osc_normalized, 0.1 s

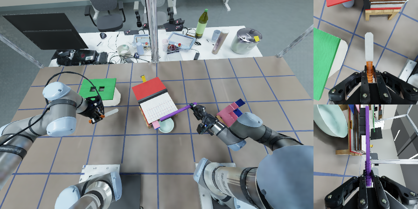R 463 -238 155, 80 55 -24, 22 10 97, 20. L 398 349 179, 0 0 -100, -91 -41 0, 21. Camera 181 -34 810, 42 3 -91, -2 -100 -5

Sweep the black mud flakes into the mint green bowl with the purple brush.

[0.002, 0.000, -0.002, 0.000, 0.000, 0.000, 1.00, 0.000, 0.000, 0.000, 0.000, 0.000, 0.000, 1.00]
